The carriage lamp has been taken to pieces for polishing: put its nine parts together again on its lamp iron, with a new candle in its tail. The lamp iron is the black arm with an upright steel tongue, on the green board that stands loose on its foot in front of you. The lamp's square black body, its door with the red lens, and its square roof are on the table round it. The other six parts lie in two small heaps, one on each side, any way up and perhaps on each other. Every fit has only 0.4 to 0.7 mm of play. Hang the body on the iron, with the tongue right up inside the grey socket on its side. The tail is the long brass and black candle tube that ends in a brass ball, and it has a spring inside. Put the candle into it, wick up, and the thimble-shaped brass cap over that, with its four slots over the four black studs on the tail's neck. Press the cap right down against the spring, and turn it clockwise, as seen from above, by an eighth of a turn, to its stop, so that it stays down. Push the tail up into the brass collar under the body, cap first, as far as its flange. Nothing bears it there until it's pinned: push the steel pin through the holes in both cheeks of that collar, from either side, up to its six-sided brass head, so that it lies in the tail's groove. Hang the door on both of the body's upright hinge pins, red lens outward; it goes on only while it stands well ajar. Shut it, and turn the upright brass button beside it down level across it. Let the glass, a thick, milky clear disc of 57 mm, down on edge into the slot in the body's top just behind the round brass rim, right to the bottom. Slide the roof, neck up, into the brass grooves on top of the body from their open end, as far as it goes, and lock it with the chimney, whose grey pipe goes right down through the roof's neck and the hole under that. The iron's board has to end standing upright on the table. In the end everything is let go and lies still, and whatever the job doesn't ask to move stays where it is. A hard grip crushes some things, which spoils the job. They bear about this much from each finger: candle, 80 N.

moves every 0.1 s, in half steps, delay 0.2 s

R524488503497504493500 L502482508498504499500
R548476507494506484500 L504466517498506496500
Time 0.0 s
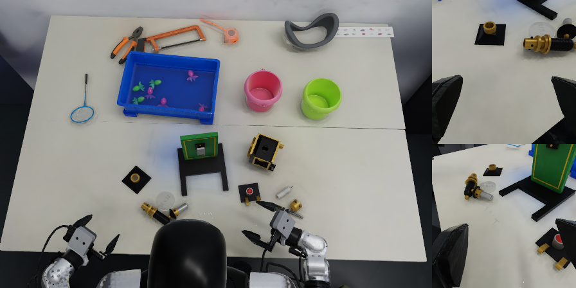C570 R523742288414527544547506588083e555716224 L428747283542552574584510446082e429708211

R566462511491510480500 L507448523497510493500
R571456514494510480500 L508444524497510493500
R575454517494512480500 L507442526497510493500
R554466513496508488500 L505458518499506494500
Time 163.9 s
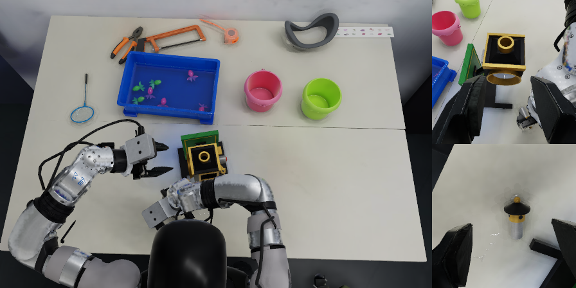C570 R472752292482598488445500583076e517684291 L475695312579557523525504403041e413677266

R500516514502496497500
R500514514502496497500
R501510513504496498500
R503506507
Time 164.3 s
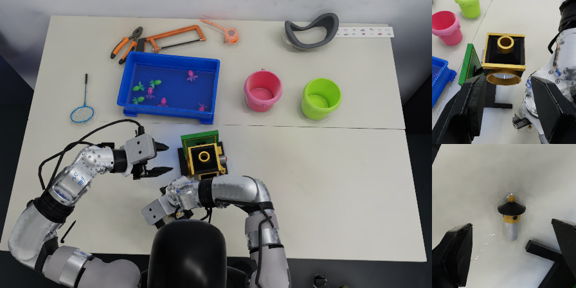C570 R471755294483598488444500583076e516686291 L475695312579557523525504403041e413677266

R503504502
R503504502
R503504502
R503504502
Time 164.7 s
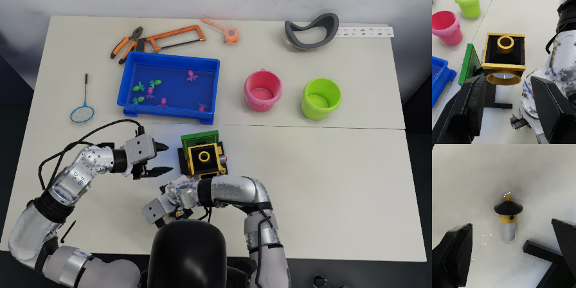C570 R471755295483598488443500582076e515686291 L475695312579557523525504403041e413677266

hold
hold
hold
hold
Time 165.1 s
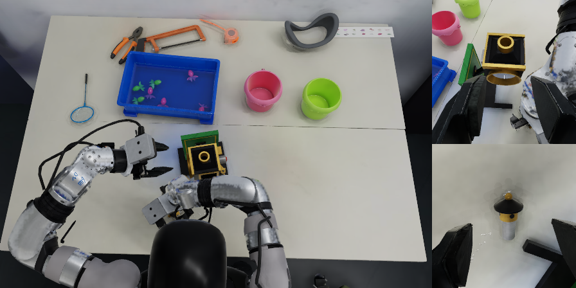C570 R471756295484598489443500582076e515687291 L475695312579557523525504403041e413677266

hold
R497520498501500498476
R495542497502502497476
R494550498502502497486
R497548505
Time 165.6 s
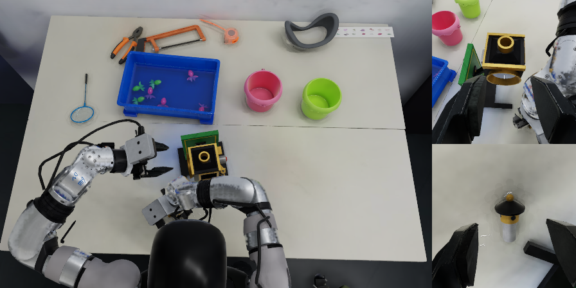C570 R471758294484598488442500582060e514688290 L475695312579557523525504403041e413677266

R498536506
R498528506
R500514504
R501506503
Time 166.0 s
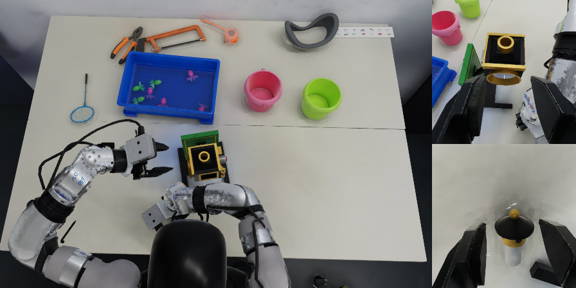C570 R470766294485598489443501582052e511694288 L475695312579557523525504403041e413677266

hold
hold
R502500501500500500460
R502500501500500500460
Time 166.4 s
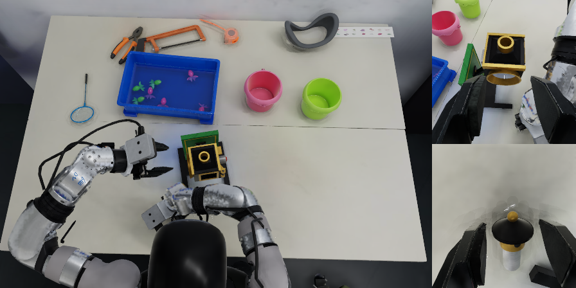C570 R470767294485598489443500582052e511695288 L475695312579557523525504403041e413677266

R502500501500500500462
R502500501500500500465
R502500501500500500465
R502500501500500500465
